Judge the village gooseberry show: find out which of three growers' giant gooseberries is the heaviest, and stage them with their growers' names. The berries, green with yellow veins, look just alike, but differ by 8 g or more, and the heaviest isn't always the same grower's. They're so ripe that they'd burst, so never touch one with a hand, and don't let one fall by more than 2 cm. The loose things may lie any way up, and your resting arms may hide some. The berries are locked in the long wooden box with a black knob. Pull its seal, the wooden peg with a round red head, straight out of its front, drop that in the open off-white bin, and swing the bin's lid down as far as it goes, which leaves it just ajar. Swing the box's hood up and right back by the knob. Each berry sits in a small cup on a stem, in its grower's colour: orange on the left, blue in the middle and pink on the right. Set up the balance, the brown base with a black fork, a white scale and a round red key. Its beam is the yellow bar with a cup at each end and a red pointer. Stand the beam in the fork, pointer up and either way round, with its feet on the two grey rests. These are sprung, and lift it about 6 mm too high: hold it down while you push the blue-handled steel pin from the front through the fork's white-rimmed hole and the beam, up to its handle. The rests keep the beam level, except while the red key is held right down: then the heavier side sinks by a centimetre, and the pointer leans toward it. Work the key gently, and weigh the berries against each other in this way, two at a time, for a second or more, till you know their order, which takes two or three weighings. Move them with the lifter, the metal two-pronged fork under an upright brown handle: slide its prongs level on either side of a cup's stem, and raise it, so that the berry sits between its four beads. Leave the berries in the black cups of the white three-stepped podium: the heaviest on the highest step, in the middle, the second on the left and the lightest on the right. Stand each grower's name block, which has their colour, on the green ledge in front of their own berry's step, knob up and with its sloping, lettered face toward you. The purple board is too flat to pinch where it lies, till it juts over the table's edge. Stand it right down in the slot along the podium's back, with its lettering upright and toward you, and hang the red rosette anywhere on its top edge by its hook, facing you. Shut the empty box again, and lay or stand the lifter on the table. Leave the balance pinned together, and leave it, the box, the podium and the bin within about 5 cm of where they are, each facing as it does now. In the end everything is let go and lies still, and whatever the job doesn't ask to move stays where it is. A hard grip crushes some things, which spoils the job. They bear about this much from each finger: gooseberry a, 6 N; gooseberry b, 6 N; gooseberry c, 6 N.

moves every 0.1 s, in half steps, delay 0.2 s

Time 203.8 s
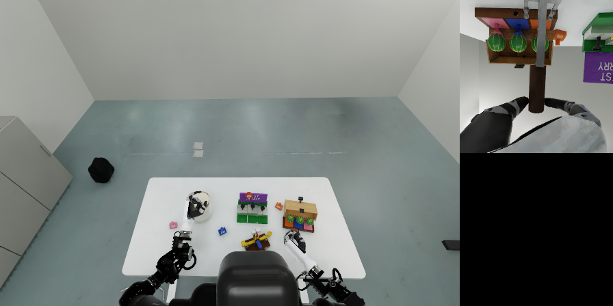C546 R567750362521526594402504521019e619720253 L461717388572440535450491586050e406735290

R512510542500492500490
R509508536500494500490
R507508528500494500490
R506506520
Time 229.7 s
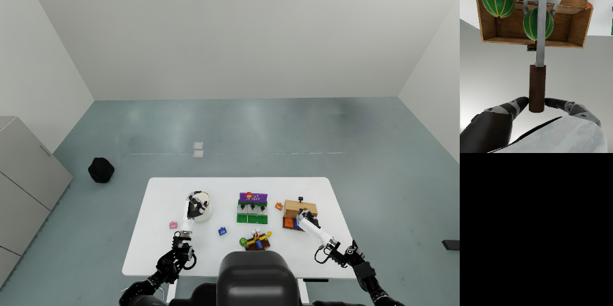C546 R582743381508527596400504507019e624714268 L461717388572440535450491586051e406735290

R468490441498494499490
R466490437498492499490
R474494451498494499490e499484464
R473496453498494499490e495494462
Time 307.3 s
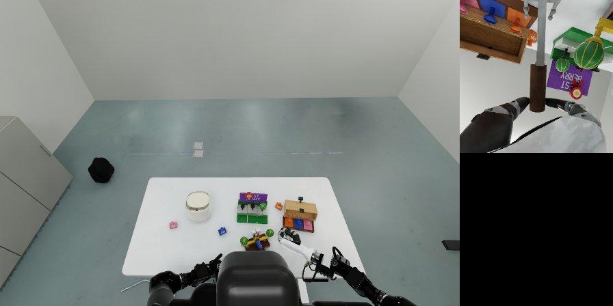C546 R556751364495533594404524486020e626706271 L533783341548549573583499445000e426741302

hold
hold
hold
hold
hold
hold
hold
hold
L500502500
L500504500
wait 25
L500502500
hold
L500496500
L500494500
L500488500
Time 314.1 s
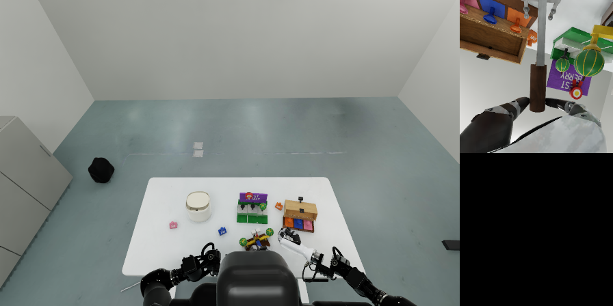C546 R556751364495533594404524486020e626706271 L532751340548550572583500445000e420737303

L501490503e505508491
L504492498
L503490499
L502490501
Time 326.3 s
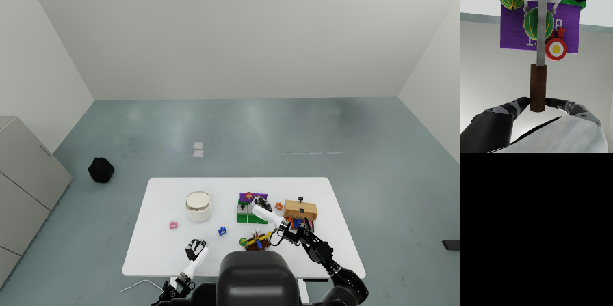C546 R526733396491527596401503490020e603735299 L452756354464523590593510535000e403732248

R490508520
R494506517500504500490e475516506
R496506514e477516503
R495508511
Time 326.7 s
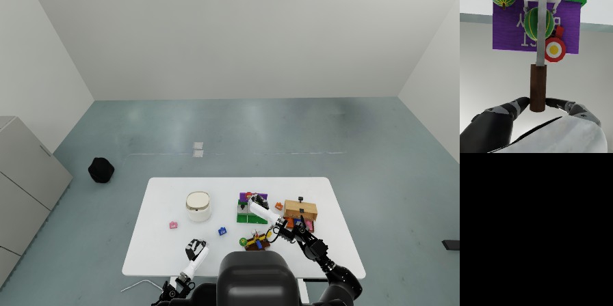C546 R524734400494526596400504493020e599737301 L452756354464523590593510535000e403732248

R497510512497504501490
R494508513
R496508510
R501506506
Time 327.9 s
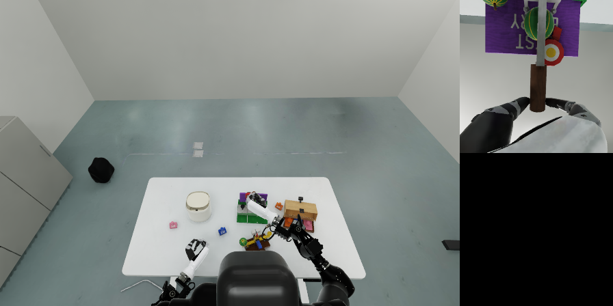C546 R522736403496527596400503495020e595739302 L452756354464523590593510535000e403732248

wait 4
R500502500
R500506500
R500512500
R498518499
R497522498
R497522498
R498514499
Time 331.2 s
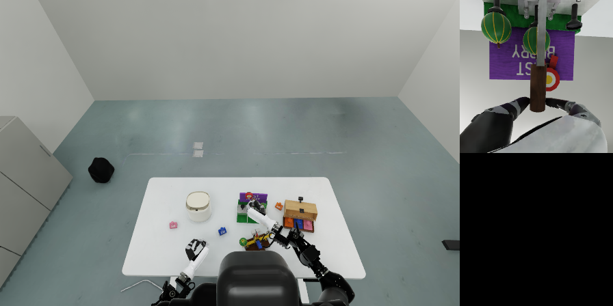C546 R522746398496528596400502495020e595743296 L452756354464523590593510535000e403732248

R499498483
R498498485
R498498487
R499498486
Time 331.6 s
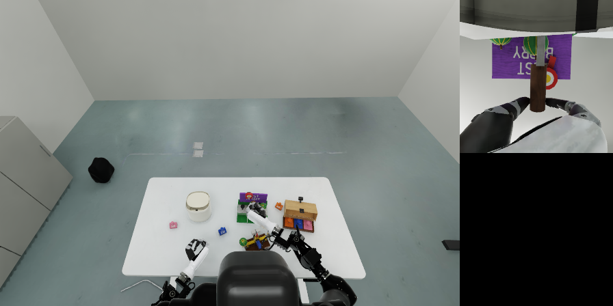C546 R522746395496528596400502495020e596743294 L452756354464523590593510535000e403732248

R498496485
R497496489
R500496496
hold
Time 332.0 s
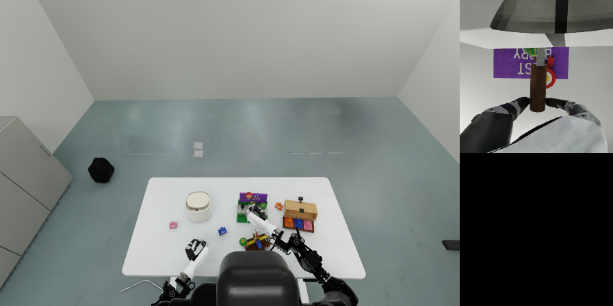C546 R521746393496528596400502495020e596744292 L452756354464523590593510535000e403732248

hold
R499496497
R499496497
hold
hold
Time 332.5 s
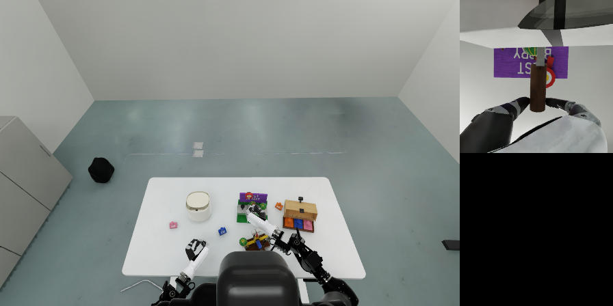C546 R521746392496527596400502495020e597744292 L452756354464523590593510535000e403732248

hold
R499486486
R501470472
R503446450
R503430434
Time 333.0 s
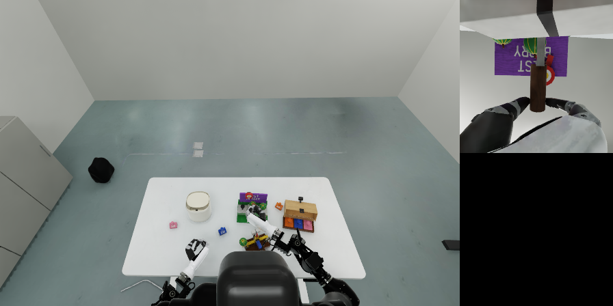C546 R521743389496528596400503495020e598743290 L452756354464523590593510535000e403732248

R502440443
R502456459
R503478480
R501492494
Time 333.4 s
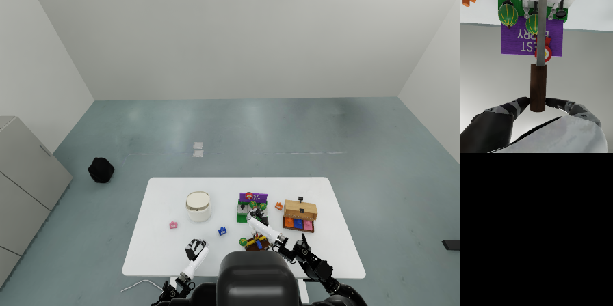C546 R522733379496527596400503495020e602742287 L452756354464523590593510535000e403732248

hold
hold
hold
hold
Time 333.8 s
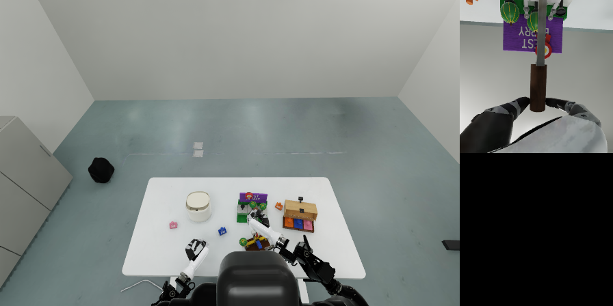C546 R522731378496527596400503495020e603741286 L452756354464523590593510535000e403732248

R500496500504500500490e501500498
R500486496510498499490e509494496
R500478488515496498490e518486494
R498464480524492499490e526478492
R494458471529488499490e533472492
R492456460533484497490e537466490
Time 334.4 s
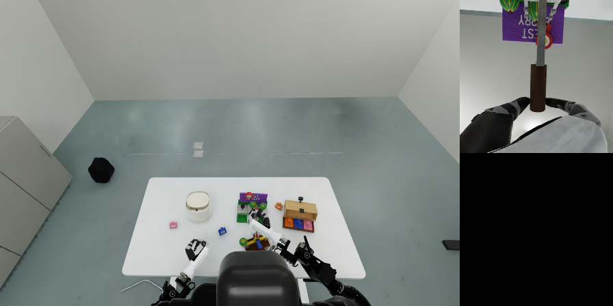C546 R522725376493516599400503493020e606739285 L452756354464523590593510535000e403732248

R487456448533480497490e538462488
R483460436531476496490e538458488
R482464426530472497490e536456487
R484472420527472498490e534456486
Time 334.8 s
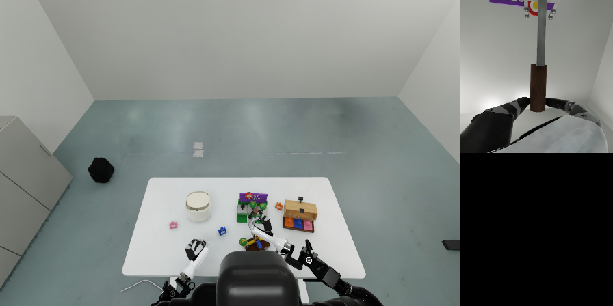C546 R519715365480492598402508480020e613732283 L452756354464523590593510535000e403732248

R485482421523472497490e530456486
R488486424518474497490e525460490
R491492434514476497490e521466489
R493496446508480498490e514474492
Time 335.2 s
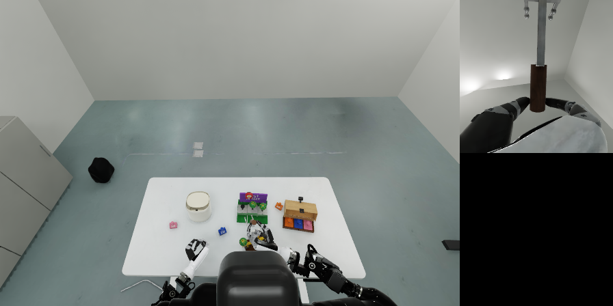C546 R516709349461476589408513463020e619724280 L452756354464523590593510535000e403732248

R497500467504490498490e509484494
R498500485e504492498
R499500494
hold
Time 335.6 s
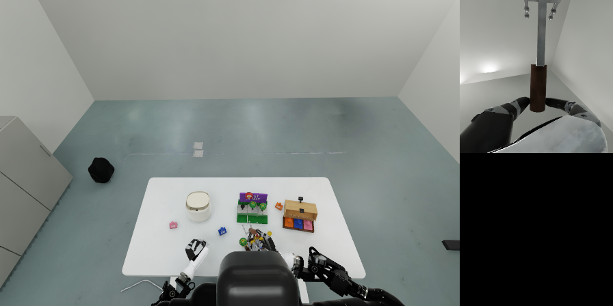C546 R516709341453473584412516456020e621720279 L452756354464523590593510535000e403732248

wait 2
R498514499493500500490e500498500
R494556499470502496490e504492498
R493606493444506489490e508482498
R493634477432506484490e509478496
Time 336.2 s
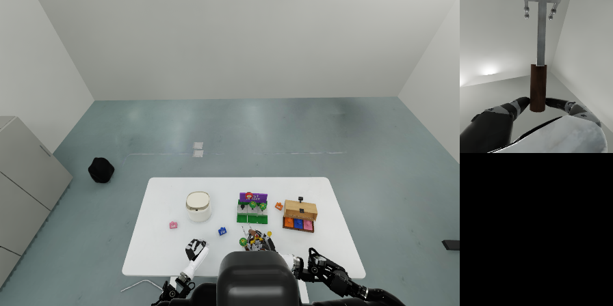C546 R515714341454482587411512455020e622718279 L452756354464523590593510535000e403732248

R497630463437504480490e509480496
R502588466457502486490e507486497
R502534482483500494490e504492498
R500508496
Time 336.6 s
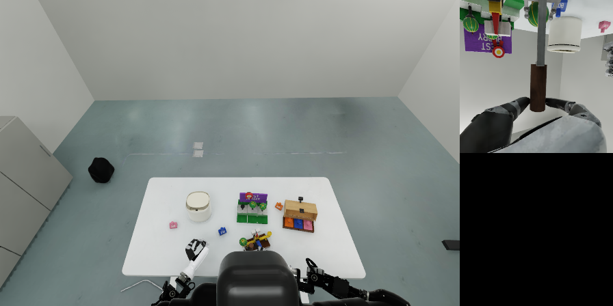C546 R514738336457525587411503455020e623715278 L452756354464523590593510535000e403732248

hold
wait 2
R497508505
R495514511500502500490
R492526525
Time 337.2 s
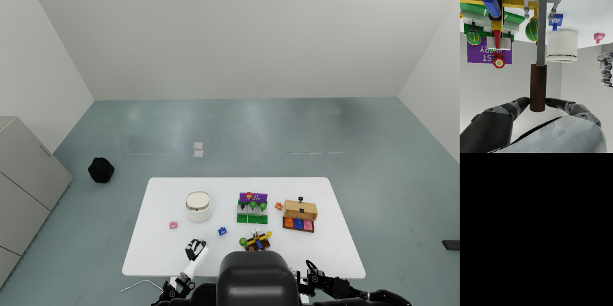C546 R514739335457527586411503455020e623716279 L452756354464523590593510535000e403732248

R486534534499504497490
R483532539
R483522539
R490512524
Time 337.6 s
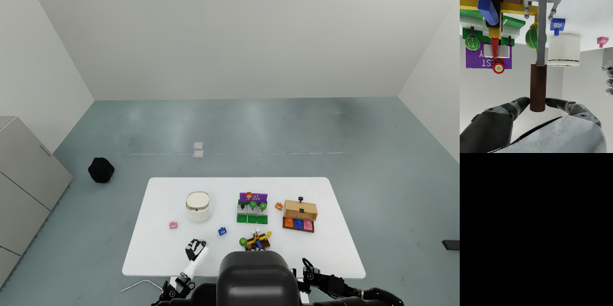C546 R512745341459527587410504457020e620721281 L452756354464523590593510535000e403732248

R492506521
R493504524
R493502526
R495500523
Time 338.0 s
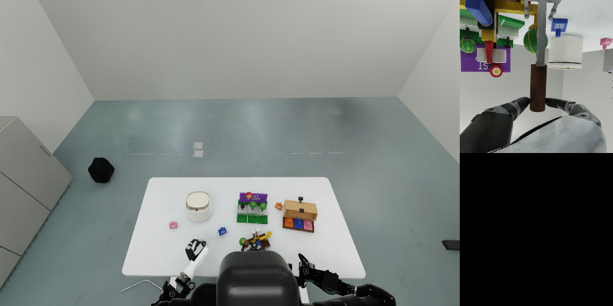C546 R510747346459528587410504457020e618724285 L452756354464523590593510535000e403732248

R496502518
R496502518
R496502518
R497500517
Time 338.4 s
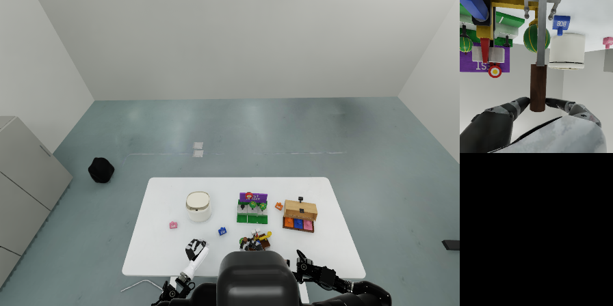C546 R508746349459527587410504457020e616726287 L452756354464523590593510535000e403732248

R498502515
R499502509
R501502506
R501502506
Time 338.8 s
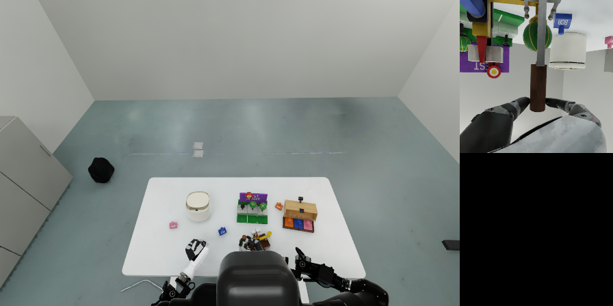C546 R508746351459527587410504457020e615726289 L452756354464523590593510535000e403732248

R501500506
R501500506
hold
hold
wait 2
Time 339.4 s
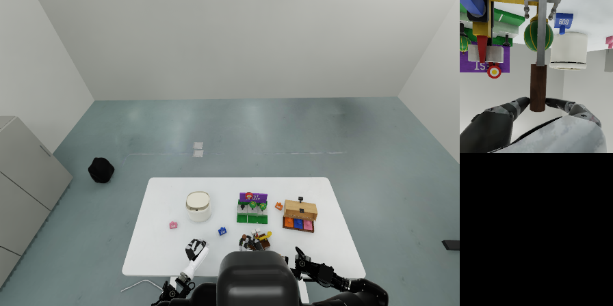C546 R508747352459527587410504457020e615726289 L452756354464523590593510535000e403732248

hold
R500498500
R500496500
R499490497
R499484497
R499482497
R501484498
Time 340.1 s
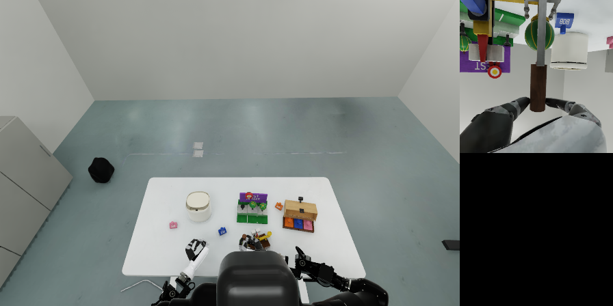C546 R508746352460528587410504457020e615726289 L452756354464523590593510535000e403732248

R499486497
R499490497
R499492497
R500496500
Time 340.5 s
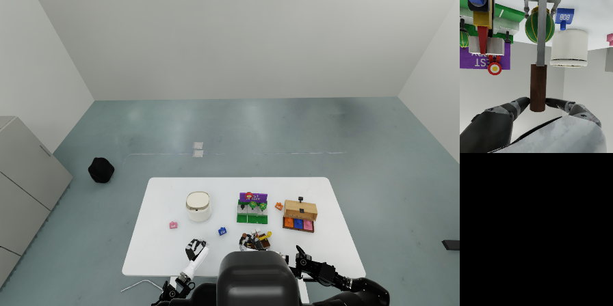C546 R508743352459528587410504457020e616725289 L452756354464523590593510535000e403732248

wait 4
R501496498
R501494498
R498486499
R500482500
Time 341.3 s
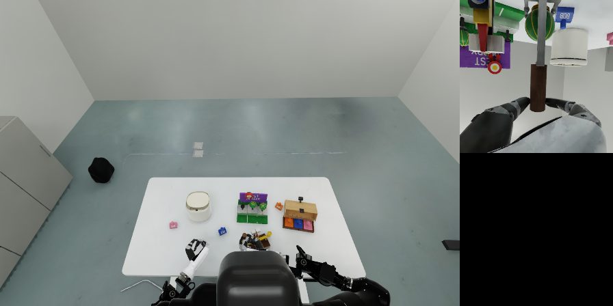C546 R508743352459527587410504457020e616725289 L452756354464523590593510535000e403732248

R500476500
R500474500
R498476499
R500484500
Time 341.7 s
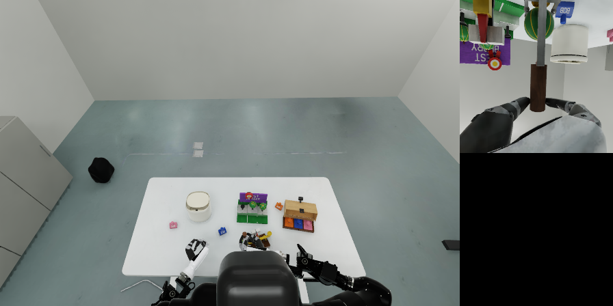C546 R508738352459528587410503457020e617724290 L452756354464523590593510535000e403732248

R500492500e499506494
Re497508493
R498500496
R498500496
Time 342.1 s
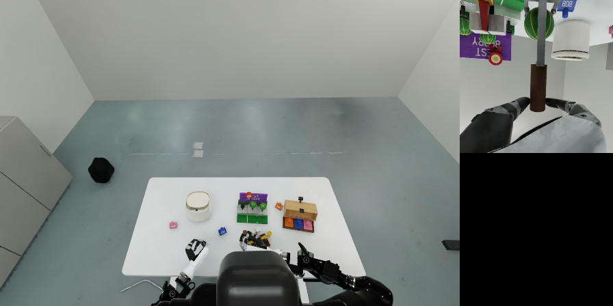C546 R508736352460527587410504457020e617723290 L452756354464523590593510535000e403732248

R498498496
R498498496
hold
hold
hold
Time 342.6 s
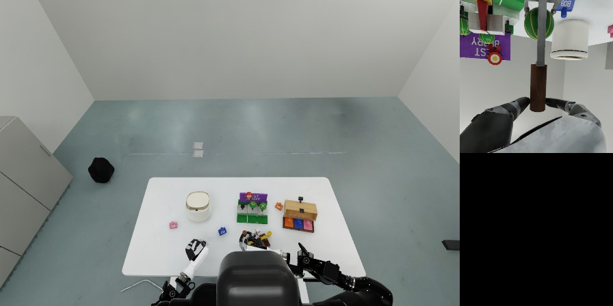C546 R508736352459527587410504457020e616724290 L452756354464523590593510535000e403732248

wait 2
R497500512500502500490
R494498522
R490496550500508500490
R486496569500510500490
R491494549500506500490
R491494549500506500490
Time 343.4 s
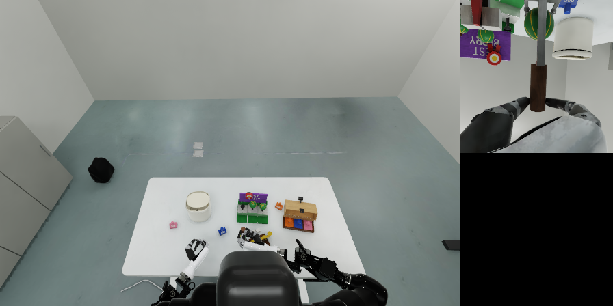C546 R505736359463528588408504460020e613726294 L452756354464523590593510535000e403732248

R488496565500508500490e462528528
R486494564502508501490e460530527
R485494563499508502490
R485496571500510500490
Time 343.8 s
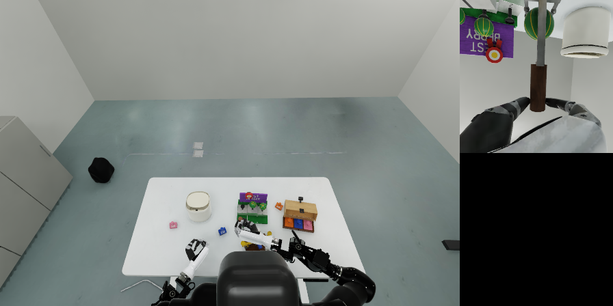C546 R503734370466527590407504464020e607729300 L452756354464523590593510535000e403732248

R488494565500510500490
R491496565500510500490
R493496573500512500490e452520525
R495496565500512500490e451522519
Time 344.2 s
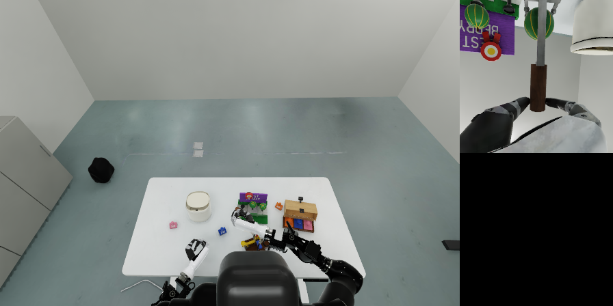C546 R500734383472528592405504470020e599732306 L452756354464523590593510535000e403732248

R499502558498514503490
R508508559499516502490
R512506557500516500490
R506502532500510500490
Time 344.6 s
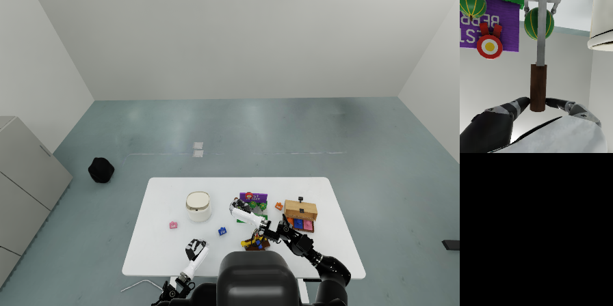C546 R500734394479528594403503478020e592734310 L452756354464523590593510535000e403732248

R514506520500512500490e483518494
R522510521500514500490e484522488
R520514517499512502490
R518512516497510501490
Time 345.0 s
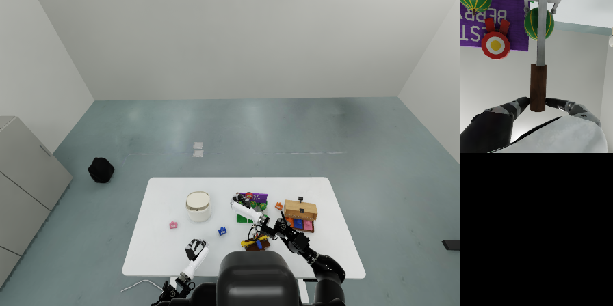C546 R502734401488527596401504486020e589736311 L452756354464523590593510535000e403732248

R517510515497510501490
R513508510500508500490
R513510506
R514510504498506499490
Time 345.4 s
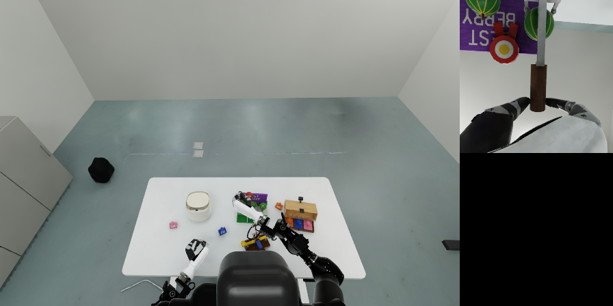C546 R505735403494527596400503493020e588738310 L452756354464523590593510535000e403732248

R518512504498508499490
R513508501500506500490
R509504501
R506500501
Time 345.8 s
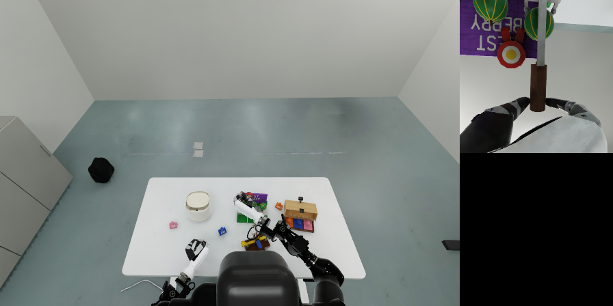C546 R508737404498528596400503497020e588738309 L452756354464523590593510535000e403732248

R503498502
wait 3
R502502501
R502506501
R502516501
R503526502
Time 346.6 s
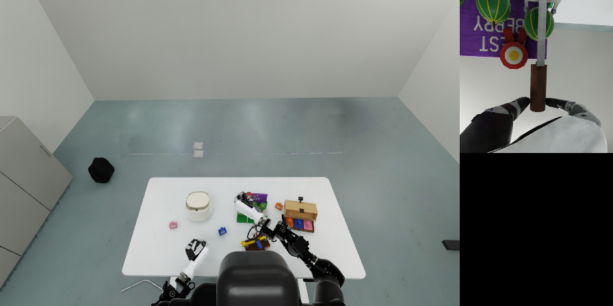C546 R508737404498527596400503497020e588739308 L452756354464523590593510535000e403732248

R502530501
R500526500
R500520500
R500518500
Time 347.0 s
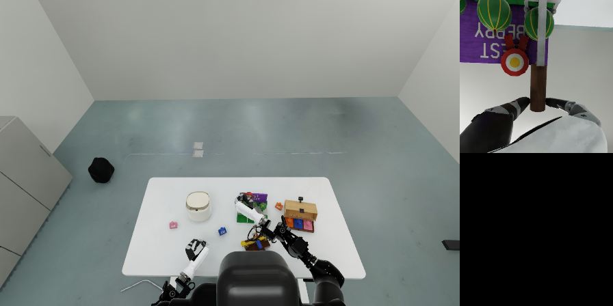C546 R508741404498527596400503497020e588739307 L452756354464523590593510535000e403732248

R498520499
R498518499
R500518500
R500518500
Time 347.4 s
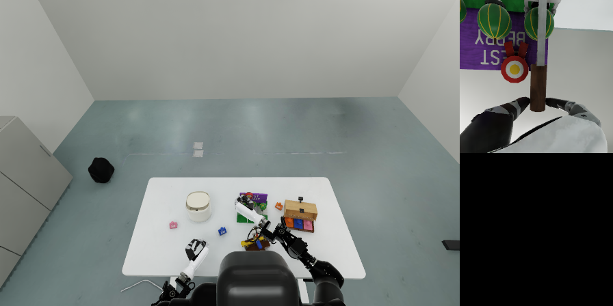C546 R508743404498527596400503497020e587740307 L452756354464523590593510535000e403732248

R500518500
R500516500
R500512500
R498510499
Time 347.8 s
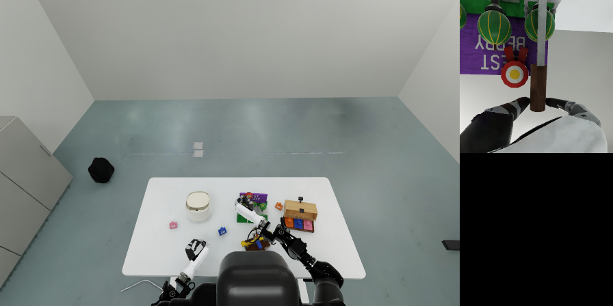C546 R509744404498527596400503497020e587740307 L452756354464523590593510535000e403732248

R498508499
R500508500
R500508500
R500506500
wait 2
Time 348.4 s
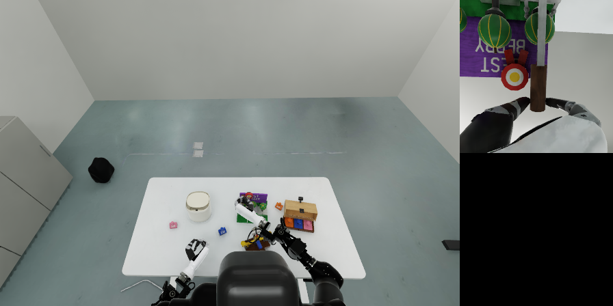C546 R508745404498527596400503497020e587741306 L452756354464523590593510535000e403732248

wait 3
R500504500
R500508500
R500508500
R500508500
R499504494
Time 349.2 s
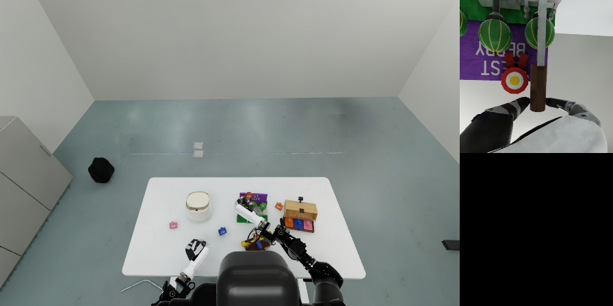C546 R508747404498527596400503497020e587741306 L452756354464523590593510535000e403732248

R498500487
R496496476
R499496471
R500496477
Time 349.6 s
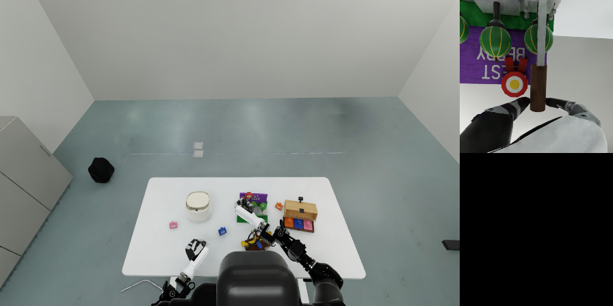C546 R508748401498528596400503497020e587742305 L452756354464523590593510535000e403732248

R500496481
R499496483
R499496483
R501494484
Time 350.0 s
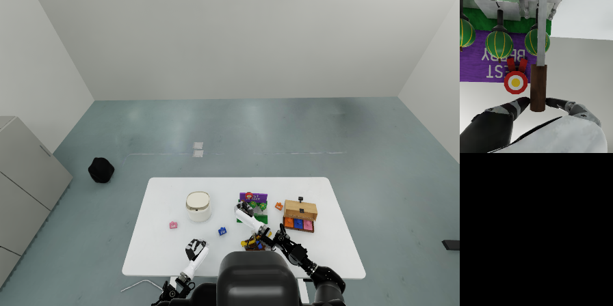C546 R508748397498528596400503497020e589743302 L452756354464523590593510535000e403732248

R500494488
R500496488
R499496486
R499496490
